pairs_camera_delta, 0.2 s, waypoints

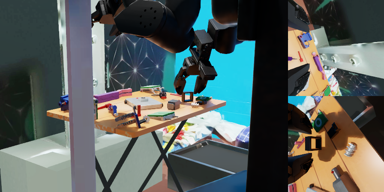R 177 -12 1475, -13 75 65, -96 6 -26, 53. L -157 -198 1220, -42 41 81, 88 -6 48, 82. Camera 311, 0 -98 -20

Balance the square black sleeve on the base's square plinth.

R: position x=+0 y=+5 z=+3 rotation rx=-0.7 ry=+0.4 rz=+0.5 grip=-53
